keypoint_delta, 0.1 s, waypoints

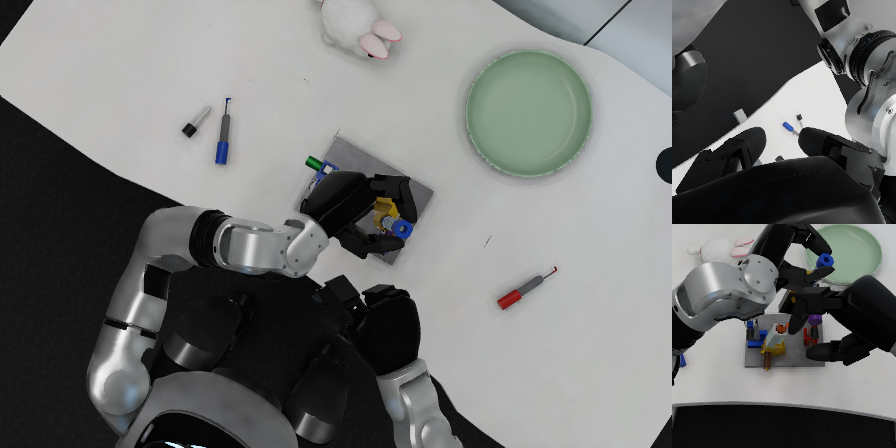R -13 1083 -18, -69 64 35, -23 -65 73, 27, tips -10 56 134, -11 92 132, -47 33 64. L 81 1084 74, 80 45 -38, 47 -9 88, 20, tips 4 67 124, 7 95 130, 44 39 55. Camera 1392, 0 100 7, 100 0 0

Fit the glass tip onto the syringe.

R500500500502505495498495506t500500500i500499500m500500500 L503505507483506471500502507t500500500i500501500
